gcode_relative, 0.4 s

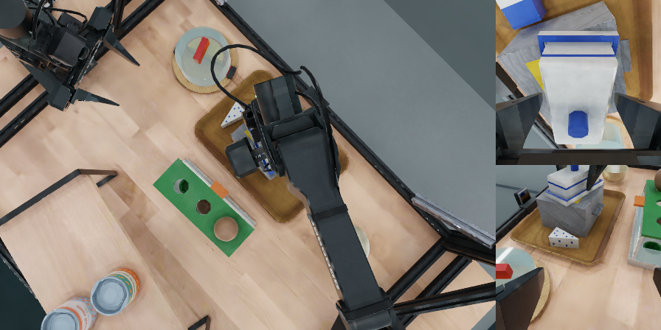R -78 -257 162, -32 82 -47, 93 36 0, 79. L -211 3 107, -8 -24 -97, 95 -33 0, 79. Camera -113 39 732, -4 -5 -100, -73 69 0

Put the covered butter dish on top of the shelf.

T1 G91 G1 X0.0 Y0.0 Z0.0 A0.0 B0.0 C0.0 S79.8
T2 G91 G1 X0.6 Y0.0 Z-9.4 A0.2 B0.4 C0.1 S51.1
